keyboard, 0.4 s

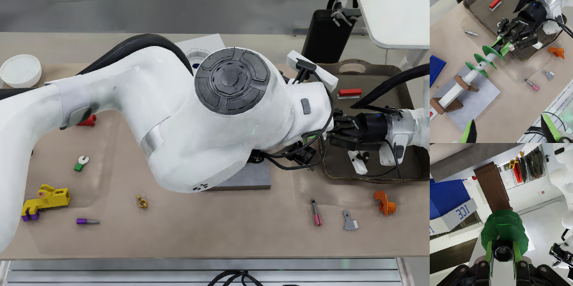R 236 708 458, -100 0 -3, 3 -34 -94, 27. L 128 567 328, 32 90 31, 78 -6 -62, 85. Camera 858, 1 86 51, 100 -2 0

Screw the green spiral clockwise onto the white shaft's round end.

R> a4 k41 l2 x27
